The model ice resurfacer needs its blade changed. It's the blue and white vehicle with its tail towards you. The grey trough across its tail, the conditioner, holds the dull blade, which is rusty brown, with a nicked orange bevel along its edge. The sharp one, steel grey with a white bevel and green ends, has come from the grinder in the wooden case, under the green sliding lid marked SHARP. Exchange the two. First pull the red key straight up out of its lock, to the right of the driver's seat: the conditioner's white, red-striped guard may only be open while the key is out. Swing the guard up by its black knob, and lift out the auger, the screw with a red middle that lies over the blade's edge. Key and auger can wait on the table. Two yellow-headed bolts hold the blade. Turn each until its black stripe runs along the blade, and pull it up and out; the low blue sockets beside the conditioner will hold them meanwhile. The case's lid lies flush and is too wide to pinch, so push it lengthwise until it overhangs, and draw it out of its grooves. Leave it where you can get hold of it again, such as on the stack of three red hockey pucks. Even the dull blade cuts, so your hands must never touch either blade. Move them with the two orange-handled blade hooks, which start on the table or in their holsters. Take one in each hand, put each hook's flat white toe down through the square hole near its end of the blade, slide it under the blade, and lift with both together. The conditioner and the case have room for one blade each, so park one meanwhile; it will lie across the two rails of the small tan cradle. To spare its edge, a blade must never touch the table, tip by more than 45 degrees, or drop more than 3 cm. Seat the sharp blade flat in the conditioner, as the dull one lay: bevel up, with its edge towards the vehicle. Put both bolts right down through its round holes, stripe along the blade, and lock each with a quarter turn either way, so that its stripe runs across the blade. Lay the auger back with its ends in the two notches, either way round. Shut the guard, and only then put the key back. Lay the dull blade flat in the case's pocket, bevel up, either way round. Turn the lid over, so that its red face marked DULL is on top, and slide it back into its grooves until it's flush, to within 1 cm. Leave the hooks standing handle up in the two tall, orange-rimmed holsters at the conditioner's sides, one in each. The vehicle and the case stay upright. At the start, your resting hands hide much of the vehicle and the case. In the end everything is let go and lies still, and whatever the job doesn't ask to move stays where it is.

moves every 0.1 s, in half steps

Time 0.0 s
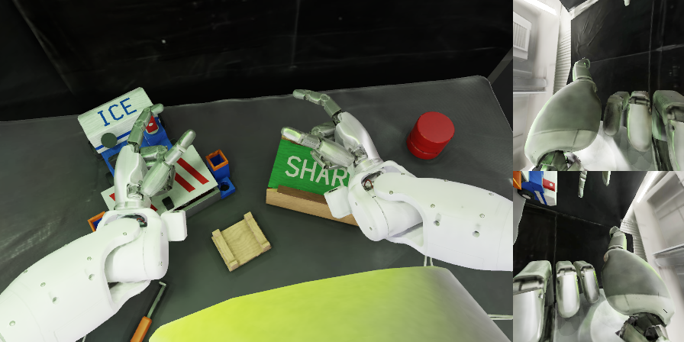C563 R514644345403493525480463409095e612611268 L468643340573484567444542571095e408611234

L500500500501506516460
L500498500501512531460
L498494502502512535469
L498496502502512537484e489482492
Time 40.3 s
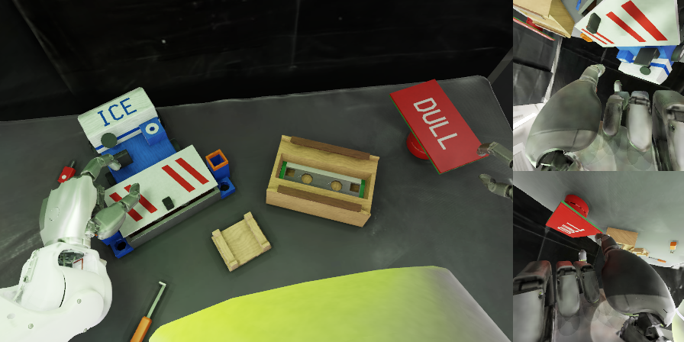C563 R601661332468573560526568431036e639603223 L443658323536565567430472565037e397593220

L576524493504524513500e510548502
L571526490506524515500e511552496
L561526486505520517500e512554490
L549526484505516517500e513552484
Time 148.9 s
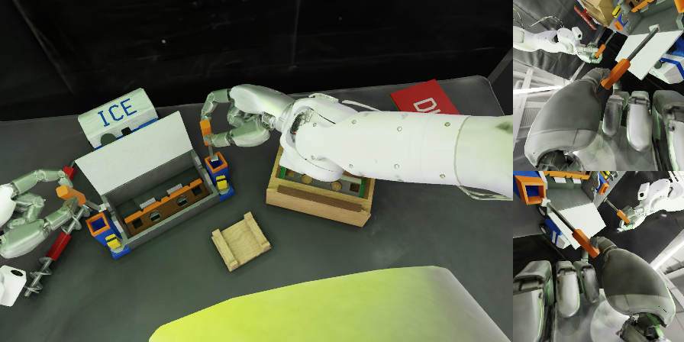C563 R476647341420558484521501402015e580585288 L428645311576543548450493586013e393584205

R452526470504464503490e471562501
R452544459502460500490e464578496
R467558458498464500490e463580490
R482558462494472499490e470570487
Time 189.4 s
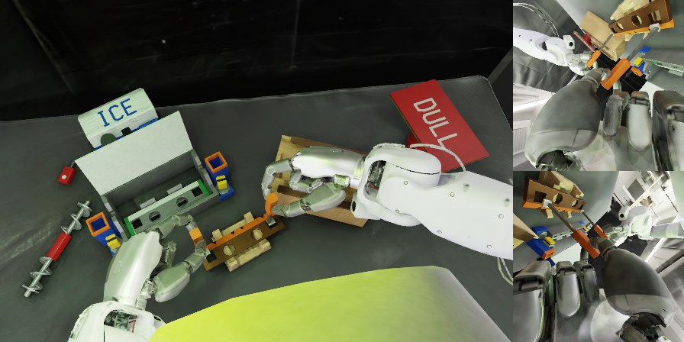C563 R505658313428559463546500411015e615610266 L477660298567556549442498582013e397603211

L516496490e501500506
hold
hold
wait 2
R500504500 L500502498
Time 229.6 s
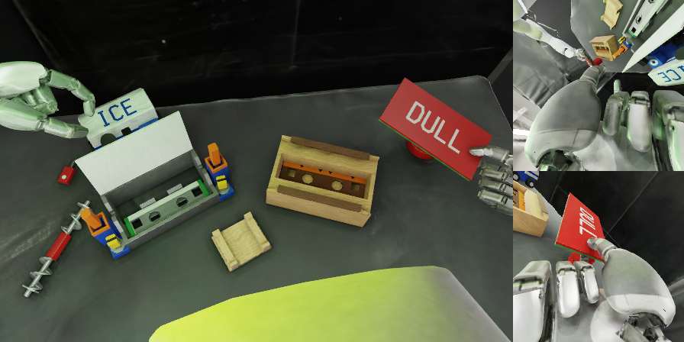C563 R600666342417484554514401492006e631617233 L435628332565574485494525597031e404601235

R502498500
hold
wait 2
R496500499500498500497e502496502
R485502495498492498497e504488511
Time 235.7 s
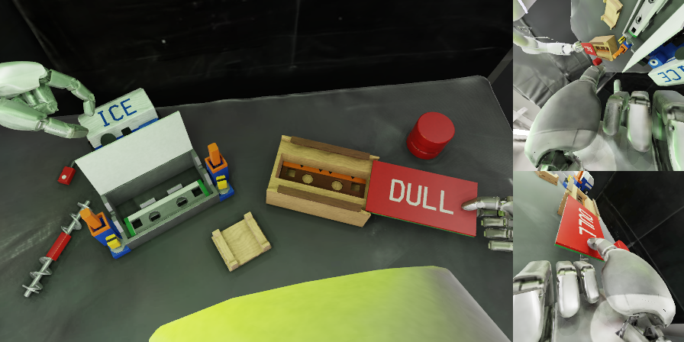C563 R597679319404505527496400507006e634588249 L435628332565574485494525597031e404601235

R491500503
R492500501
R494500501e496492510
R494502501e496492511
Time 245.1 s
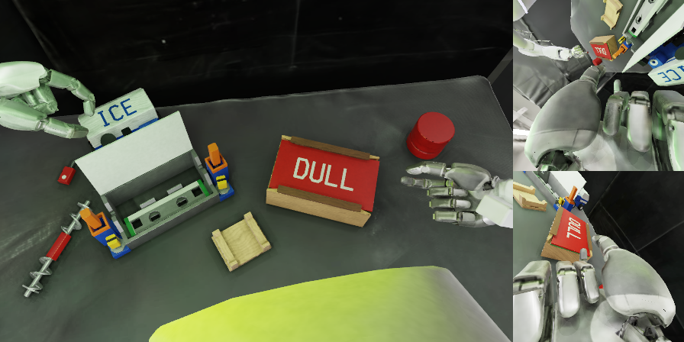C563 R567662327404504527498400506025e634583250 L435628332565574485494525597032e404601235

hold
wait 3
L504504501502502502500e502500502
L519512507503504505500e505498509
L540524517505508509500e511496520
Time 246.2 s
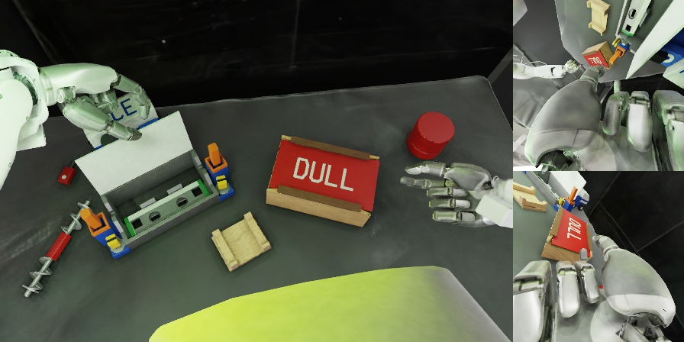C563 R567661327404504527498400506025e634582250 L452639338550585482506517598032e409599243

L603556517517534529500e538482549
L604558509519538530500e542478550
L599558503523544532500e545474548
L592558497525548535500e549468547
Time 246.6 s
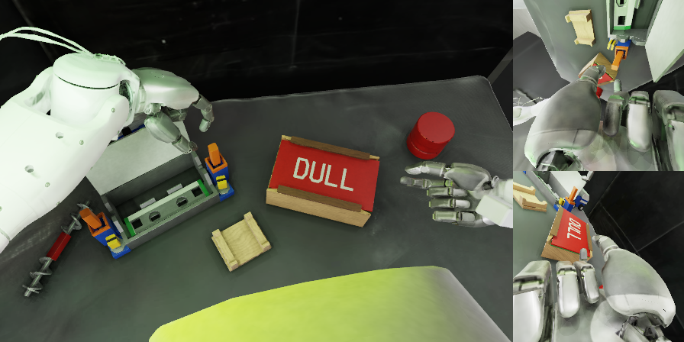C563 R567661327404504527498400506025e634582250 L475653340520597487536505593032e419593254

L581556491525550535500e551466545
L565556485522552536500e552464539
L548554482520554536500e553462535
L531548483519554534500e550460531
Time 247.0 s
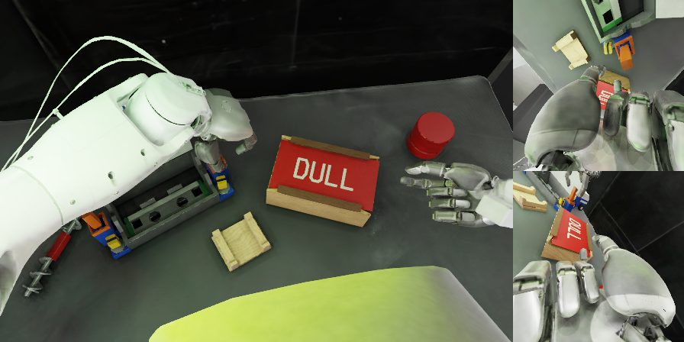C563 R567661327404504527498400506025e634582250 L487665337493600499565505576032e429587262

L515542482517550533500e549460524
L503536484515548531500e543462519
L490528488511544528500e540468515
L484520489508536526500e534472512
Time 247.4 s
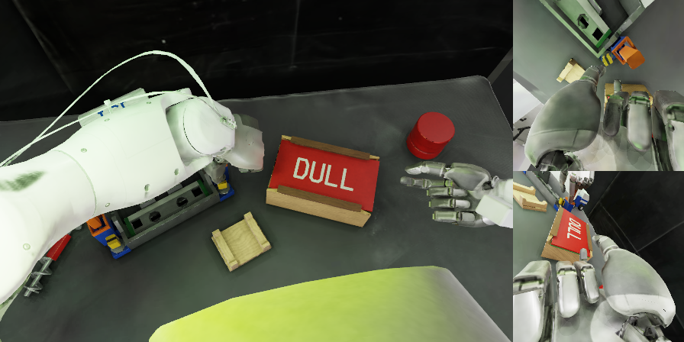C563 R567661327404504527498400506025e634582250 L487673334473595517585516550032e439579266

L483514493505528521500e529476507
L485510495504520515500e521484506
L490504498503512509500e512490502
Le506496501
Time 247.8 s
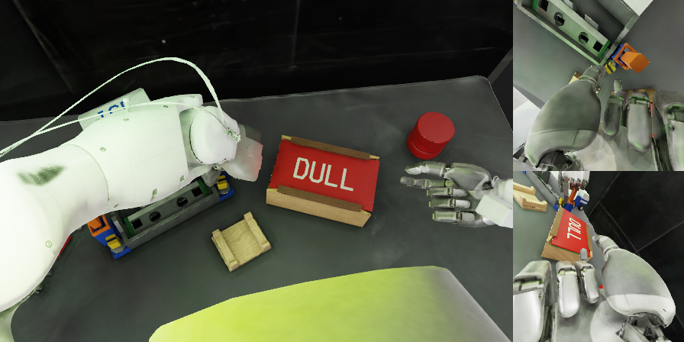C563 R567661327404504527498400506025e634582250 L484675333465591524590525536032e443575268

hold
hold
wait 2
L498512500500502500500
L494524501500506500500
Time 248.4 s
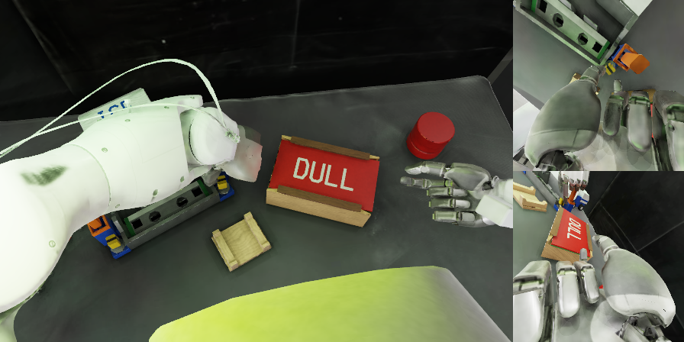C563 R567661327404504527498400506025e634582250 L483676333465590525590525535032e443576268

L494526499498506500500
L496524499498506500500
L494524501
L496520499500504500500
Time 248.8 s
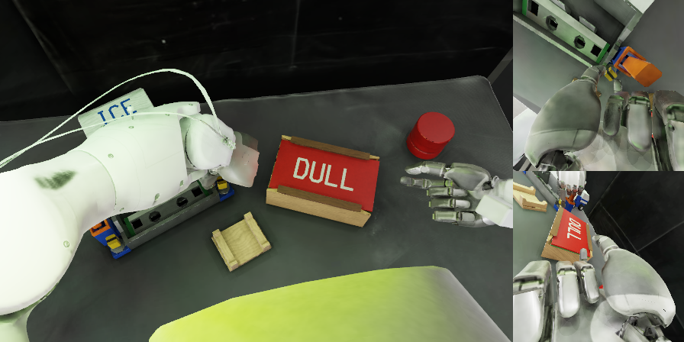C563 R567661327404504527498400506025e634582250 L482681334467591525592525532032e444579268

L498514500e511500504
L498508500e513494504
hold
L500500500500502500467
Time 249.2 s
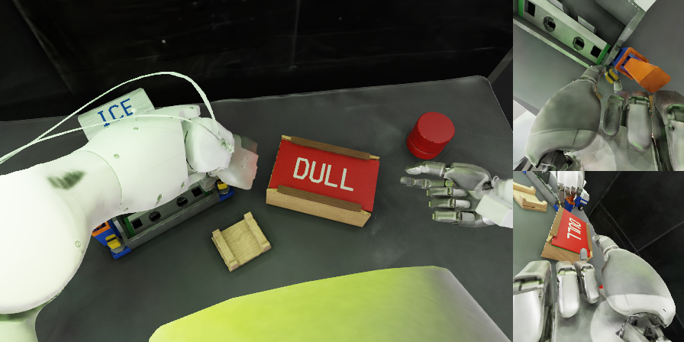C563 R567661327404504527498400506025e634582250 L482683334467591526592525530024e446579269

L500500500500502500467
L500502500500500500486
L500502500500500500486
L500500500500500500486
L500494500
L500490500
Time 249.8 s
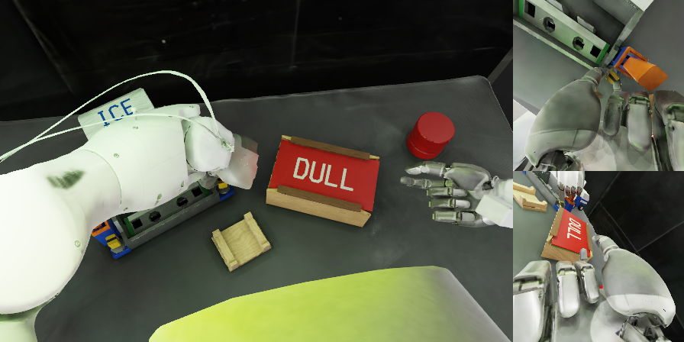C563 R567661327404504527498400506025e634582250 L482682334467591526592525529016e446578269

L498478500
L498470500
L500462502
L500456500
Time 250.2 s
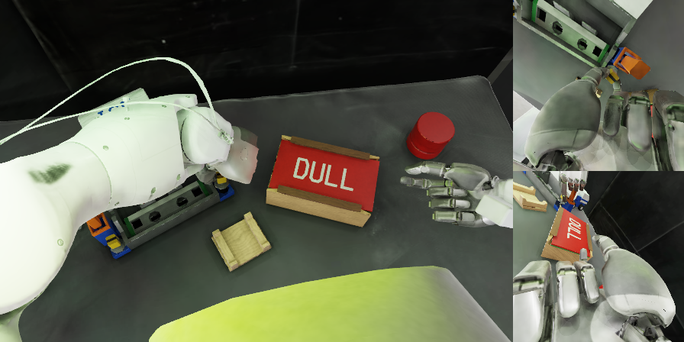C563 R567661327404504527498400506025e634582250 L482675334467591526592525529016e444573267

L480452485509492497490
L463454467515484494490e451432465
L473472481509488497490e473458477
L492492499
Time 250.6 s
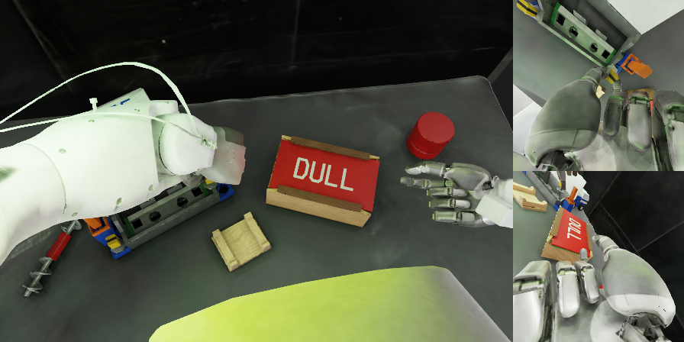C563 R567661327404504527498400506025e634582250 L477668330467590530590521537016e437564263

hold
hold
L467516492498490498490e485504495
L407544476494470497490e458514485
L397550471492466499490e456516482
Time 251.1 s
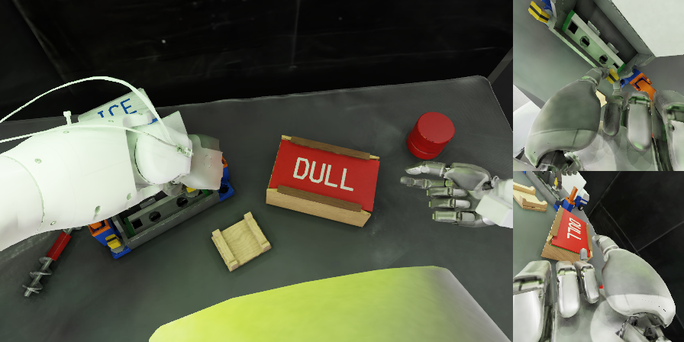C563 R567661327404504527498400506025e634582250 L465674326465591523585521549016e433566262

L450526483496484499490e479510492
L492504497
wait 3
L500502500
L500506500
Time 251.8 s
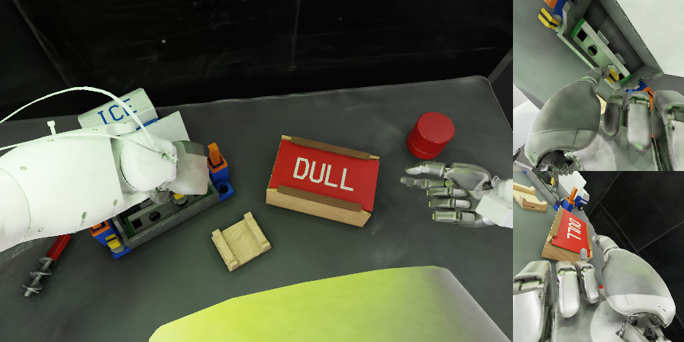C563 R567661327404504527498400506025e634582250 L462676325464591520583521552016e431567261

L500508500
L500508500
L500508500
L500506500
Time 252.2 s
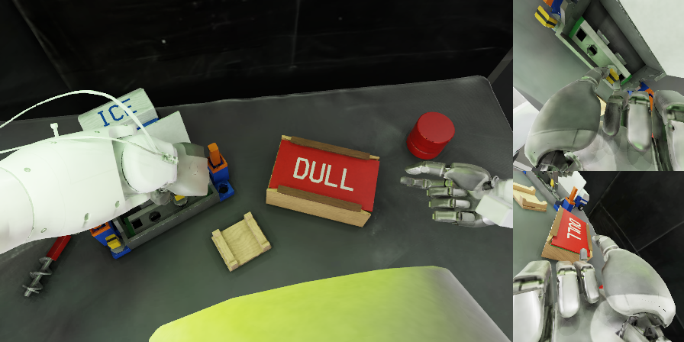C563 R567661327404504527498400506025e634582250 L462677325464591520583521552016e431568261

L500506500
L500508500
L500508500
L500508500
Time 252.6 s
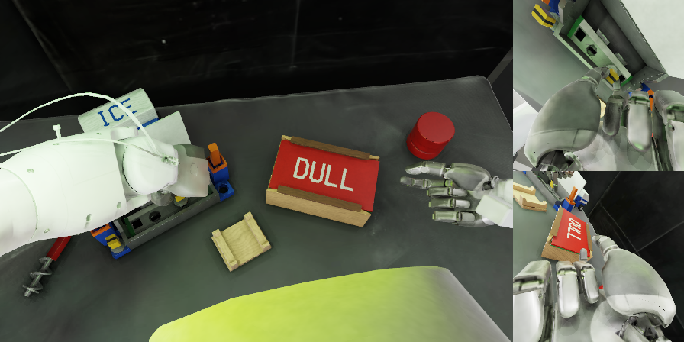C563 R567661327404504527498400506025e634582250 L461679325464591520583521552016e432569262

L500508500
L500506500
L500506500
L500508500
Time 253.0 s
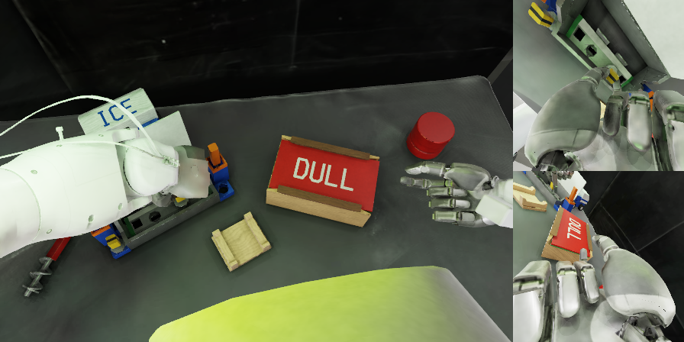C563 R567661327404504527498400506025e634582250 L461680325464591520583521552016e432570262

L500508500
L500508500
L500508500
L500504498
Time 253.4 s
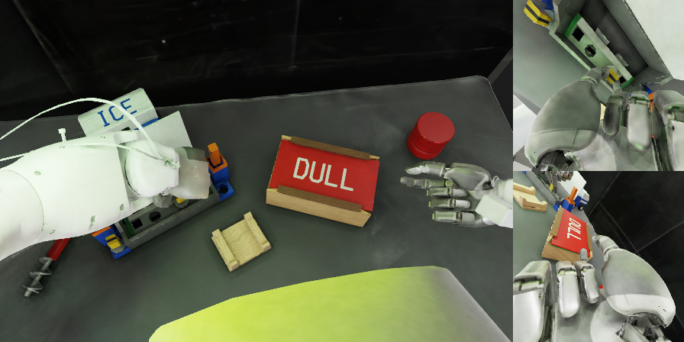C563 R567661327404504527498400506025e634582250 L461681325464591520583521552016e432570262

L500500500
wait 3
L500500498500484500490
L500498498500468500490
L500498498500466500490
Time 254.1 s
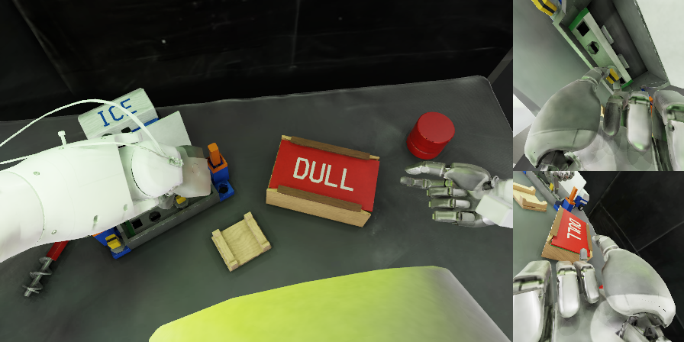C563 R566661327404504527498400506025e634582250 L461681325461591514574521564016e432571262

L500500500500466500490
L500500500500466500490
L500500500500468500490
L500500500498466500490
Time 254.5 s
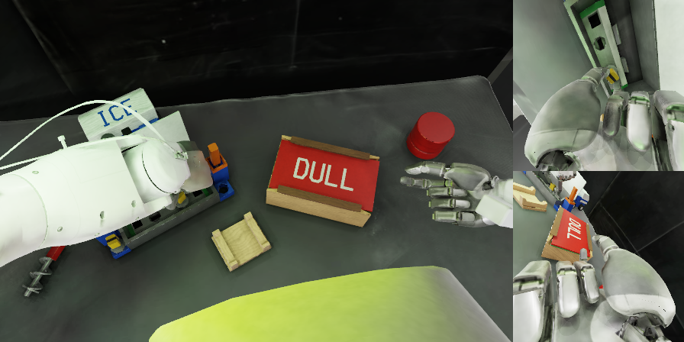C563 R566661327404504527498400506025e634582250 L461681325459591504555521581016e431571262

L502500498498466500490
L502500500500468500490
L500500500500466500490
L500500500500466500490
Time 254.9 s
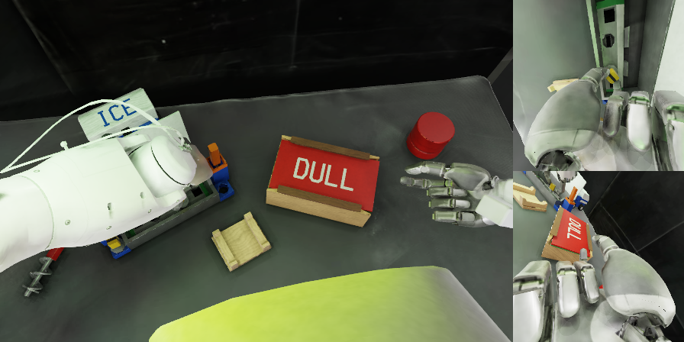C563 R566661327404504527498400506025e634582250 L461681325459591493532522592016e431573262

L500500500500466500490
L502500500500466500490
L502502498500468500490
L502500498500468500490
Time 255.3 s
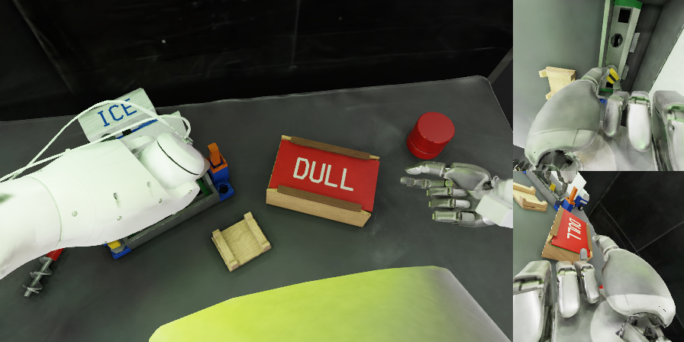C563 R566661327404504527498400506025e634582250 L461681325462591483507521597016e431576263

L500500500500466500490
L502502498498466500490
L502500498498468500490
L502500498500468500490
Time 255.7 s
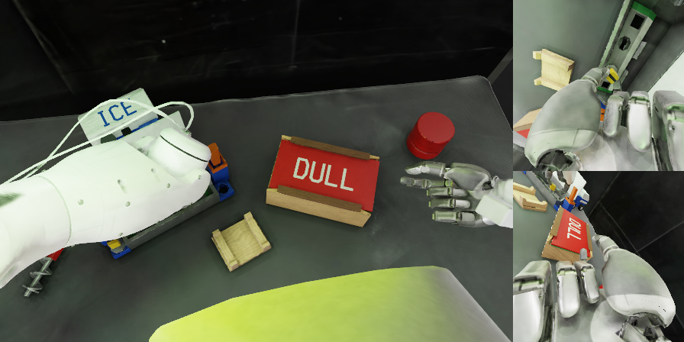C563 R566661327404504527498400506025e634582250 L461681325468591473482521596016e433578264

L502502498500466500490
L502500498498466500490e528488513
L502500498498466500490e559458522
L504500499500468500490
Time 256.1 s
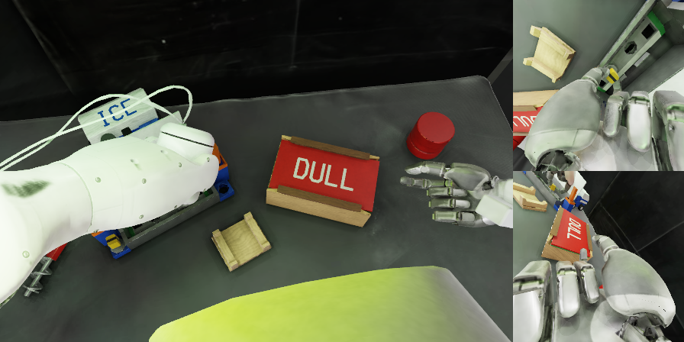C563 R566661327404504527498400506025e634582250 L461681324476591466457522587016e440575266

L506500501500468500490
L506498501500482500490
L504500499
hold
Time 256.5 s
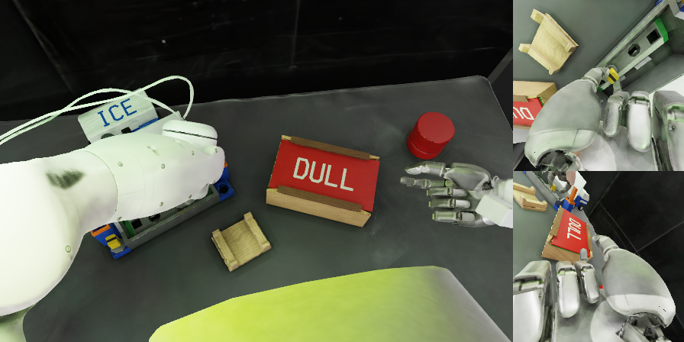C563 R566661327404504527498400506025e634582250 L461681325480591464447521582016e447571268

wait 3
L502500498498500498519
L502500498498500498519
L502500498498500500514
hold
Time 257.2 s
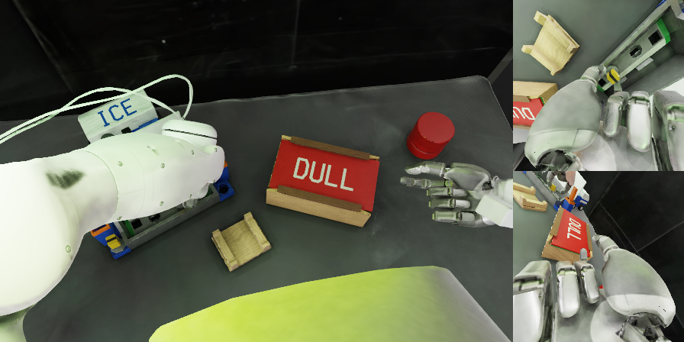C563 R566661327404504527498400506025e634582250 L462681324481591463448523582030e447571268

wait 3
L500496502
L500490502
L501482504
L501478506e531468499
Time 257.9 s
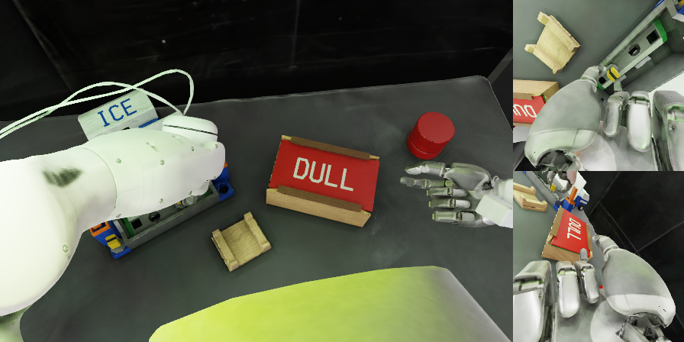C563 R566661327404504527498400506025e634582250 L462679324481591462447523582031e448569268

L501472506e537460498
L505464509
L501464504
L500464502
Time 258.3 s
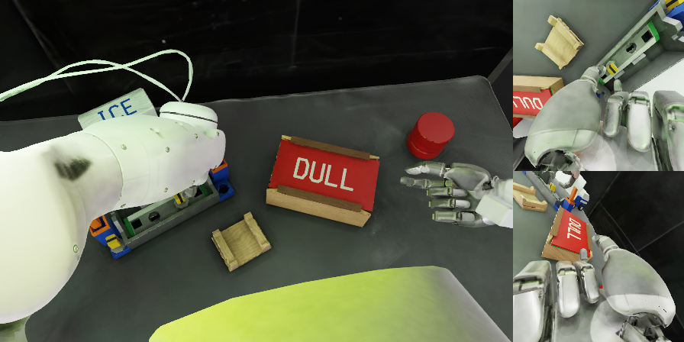C563 R566661327404504527498400506025e634582250 L463673325480591463448523582031e452563267

L496476499508514499500e512462490
L494490497516528501500e510460488
L494492497518532501500
L492492497516532501500
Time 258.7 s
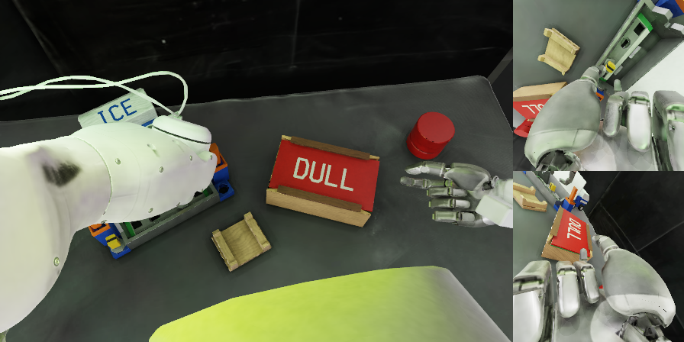C563 R566661327404504527498400506025e634582250 L462669325474594477465513593031e452555264

L492492499516532501500
L494492497516532501500
L492492497516532501500
L492492497516532501500
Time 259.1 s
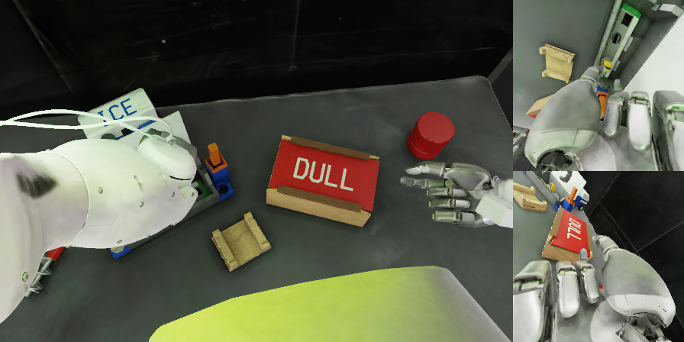C563 R566661327404504527498400506026e634582250 L460668324470595496489501599031e450551262

L495492495516532501500
L494492497516530499500e479492490
L492494497516530499500e475494490
L491494494516532501500
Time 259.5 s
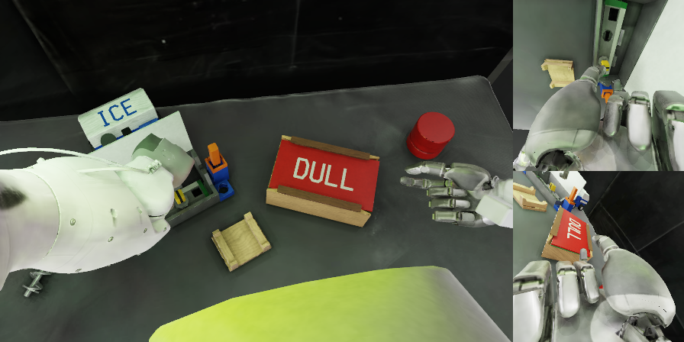C563 R566661327404504527498400506026e634582250 L459667324471595515514489598031e447549260

L493492495516532501500
L494492497516530501500
L494494497516532501500
L495494495516532501500
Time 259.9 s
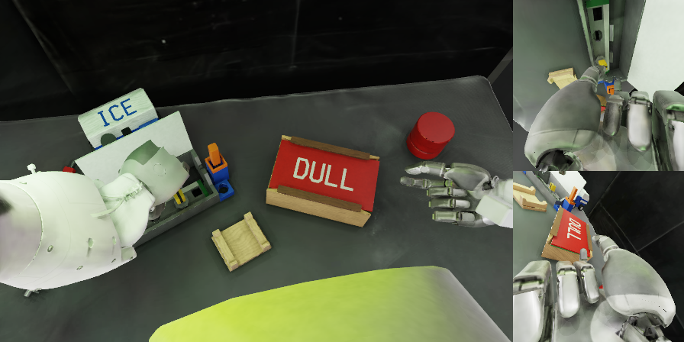C563 R566661327404504527498400506026e634582250 L458665323477591533537477590031e446549259

L493494495516532501500e472508495
L493494495516532501500e457512493
L490494496516530499500
L492494497516530499500
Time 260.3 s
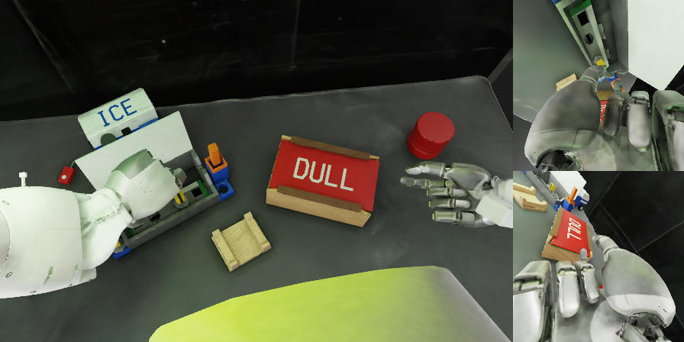C563 R566661327404504527498400506026e634582250 L457664322487586549558466574031e440550258

L496498497508516499500e469510493
Le473506491
hold
hold
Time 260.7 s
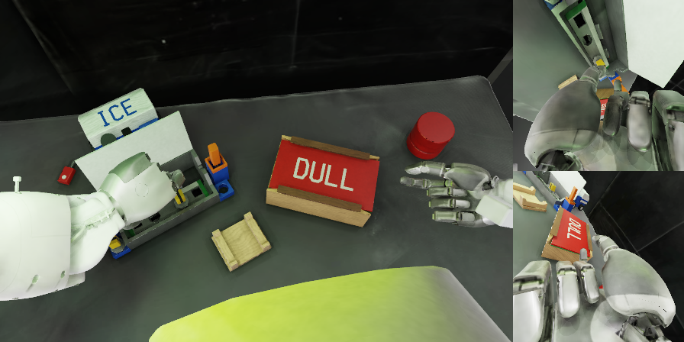C563 R566661327404504527498400506026e634582250 L456663322489585551561465571031e437552257

hold
L495502495500504502500e498500500
L482510485497514508500e494502499
L466522474493526515500e488506498
L450530459490534521500e484508497
